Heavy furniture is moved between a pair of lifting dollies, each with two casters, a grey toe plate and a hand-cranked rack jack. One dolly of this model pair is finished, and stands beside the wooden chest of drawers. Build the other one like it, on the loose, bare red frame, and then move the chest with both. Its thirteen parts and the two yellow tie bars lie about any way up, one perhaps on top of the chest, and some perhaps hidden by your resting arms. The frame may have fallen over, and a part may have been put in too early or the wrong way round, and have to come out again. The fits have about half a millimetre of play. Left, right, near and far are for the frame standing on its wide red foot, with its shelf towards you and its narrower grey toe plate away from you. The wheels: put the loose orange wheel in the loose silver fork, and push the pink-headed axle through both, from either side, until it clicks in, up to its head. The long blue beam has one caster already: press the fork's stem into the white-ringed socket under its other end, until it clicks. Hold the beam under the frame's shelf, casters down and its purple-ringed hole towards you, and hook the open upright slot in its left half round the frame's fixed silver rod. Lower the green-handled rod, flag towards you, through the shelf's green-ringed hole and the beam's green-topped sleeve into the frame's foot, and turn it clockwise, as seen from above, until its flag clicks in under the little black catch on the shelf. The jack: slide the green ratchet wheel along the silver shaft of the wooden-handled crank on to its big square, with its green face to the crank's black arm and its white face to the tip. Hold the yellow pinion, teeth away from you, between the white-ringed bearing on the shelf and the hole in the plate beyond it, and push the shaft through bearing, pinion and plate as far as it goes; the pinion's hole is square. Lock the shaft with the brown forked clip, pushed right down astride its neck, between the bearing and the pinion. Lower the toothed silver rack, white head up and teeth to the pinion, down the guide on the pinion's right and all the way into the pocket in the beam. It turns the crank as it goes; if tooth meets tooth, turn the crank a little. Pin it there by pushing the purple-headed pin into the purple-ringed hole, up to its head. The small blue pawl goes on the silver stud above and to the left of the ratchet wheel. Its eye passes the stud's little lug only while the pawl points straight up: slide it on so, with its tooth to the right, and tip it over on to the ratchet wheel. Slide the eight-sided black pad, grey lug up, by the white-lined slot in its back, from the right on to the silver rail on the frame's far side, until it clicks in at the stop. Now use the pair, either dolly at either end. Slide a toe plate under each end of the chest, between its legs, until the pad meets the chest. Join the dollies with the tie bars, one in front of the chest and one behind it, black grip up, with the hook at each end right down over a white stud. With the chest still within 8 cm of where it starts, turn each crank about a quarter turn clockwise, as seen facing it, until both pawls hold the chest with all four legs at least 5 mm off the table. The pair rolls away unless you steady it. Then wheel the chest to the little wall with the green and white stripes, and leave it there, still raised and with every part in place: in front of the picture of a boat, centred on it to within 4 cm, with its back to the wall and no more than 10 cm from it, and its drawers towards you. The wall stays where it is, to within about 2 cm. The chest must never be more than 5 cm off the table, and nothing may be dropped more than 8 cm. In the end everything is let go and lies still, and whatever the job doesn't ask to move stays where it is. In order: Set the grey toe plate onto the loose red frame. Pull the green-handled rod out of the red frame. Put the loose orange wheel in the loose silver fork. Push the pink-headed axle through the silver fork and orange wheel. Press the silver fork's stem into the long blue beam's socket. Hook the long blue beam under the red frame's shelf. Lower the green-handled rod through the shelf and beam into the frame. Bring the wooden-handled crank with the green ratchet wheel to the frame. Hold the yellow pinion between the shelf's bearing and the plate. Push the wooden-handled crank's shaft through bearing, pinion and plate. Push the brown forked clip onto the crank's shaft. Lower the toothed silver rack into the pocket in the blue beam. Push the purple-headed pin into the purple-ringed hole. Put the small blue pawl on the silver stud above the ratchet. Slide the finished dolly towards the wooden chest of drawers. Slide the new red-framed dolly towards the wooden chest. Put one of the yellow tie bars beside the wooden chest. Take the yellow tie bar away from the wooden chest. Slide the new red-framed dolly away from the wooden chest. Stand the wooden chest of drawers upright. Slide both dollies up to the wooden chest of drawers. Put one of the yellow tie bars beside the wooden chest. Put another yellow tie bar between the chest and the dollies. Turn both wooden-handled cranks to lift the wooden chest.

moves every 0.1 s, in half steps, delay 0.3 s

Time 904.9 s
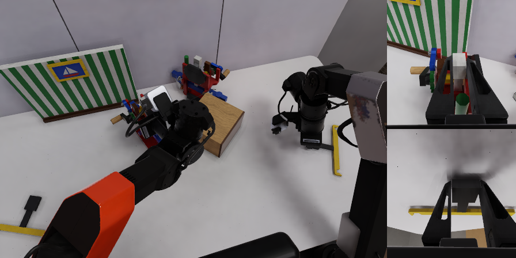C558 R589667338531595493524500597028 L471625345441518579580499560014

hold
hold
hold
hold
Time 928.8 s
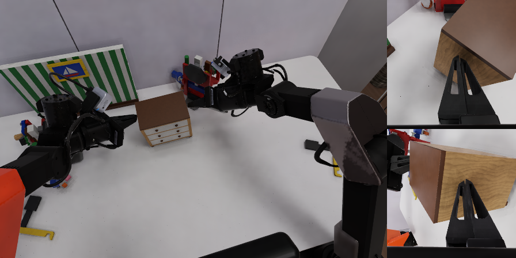C558 R498637350413547516549579537000 L465637341565543563574484435000

R480498503484504506500 L521496508489500486500
R482498499489502503500 L521494506493502489500
R483496493 L525494499498506493500
R483494489501494502500 L525492495501508496500
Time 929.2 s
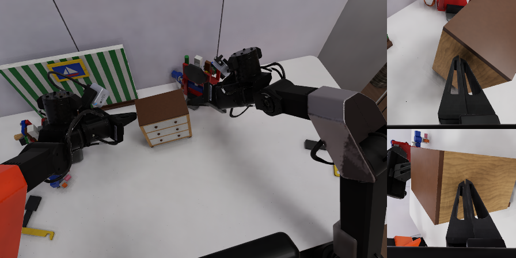C558 R497638352414548517550583524000 L465638344565543563576472441000

R483492489501494504500 L525490495503508497500
R483492489501494504500 L525490495503508497500
R483492487501494504500 L525488495503508497500
R483492487501494504500 L525488495503508497500
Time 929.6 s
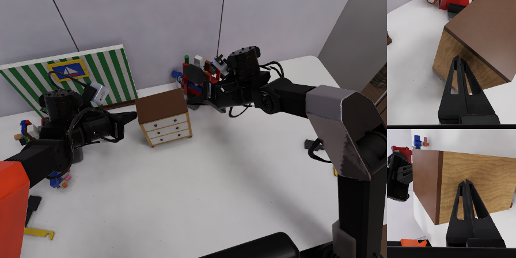C558 R497638353414548517551583521000 L465639344565544562576470442000

R483494487501494502500 L525488493503508497500
R483494487501494502500 L525490493503508497500
R483494487501494502500 L525490493503508497500
R483502487501494502500 L525494493503508497500
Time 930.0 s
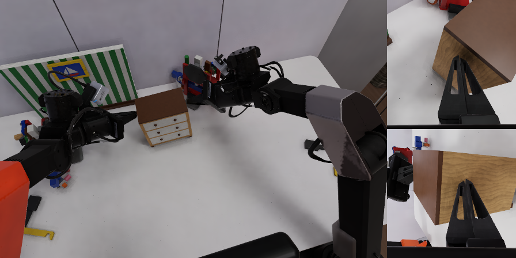C558 R497638353414548517551583521000 L465639345565544562576470442000

R484510485501494502500 L525500493501508496500
R484516485501494502500 L525502493501508496500
R484518485499492502500 L525500493503508497500
R482514484499492504500 L525500493503508497500
R482510484499492504500 L524502490501508498500
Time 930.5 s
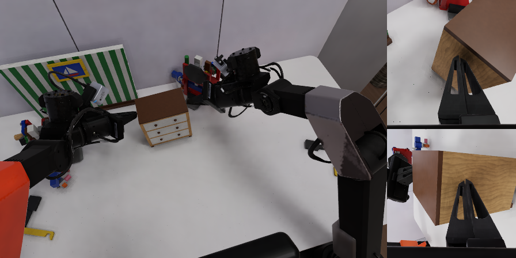C558 R497640353414548518551583522000 L465639345565543563576470442000

R487502488499494502500 L519498493501506498500
R492498491500498500500 L512494495502502501500
R497498495 L505496497
R501498498498500499500 L501498498499500502500
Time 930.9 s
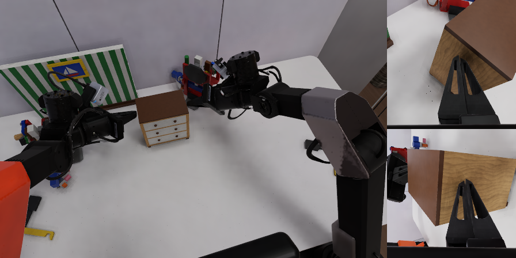C558 R497641354414547518550584523000 L464639345565543563576471442000

R506500500 L493500494
R513502500 L488502492
R514502502 L490502493
R515504505 L487500494
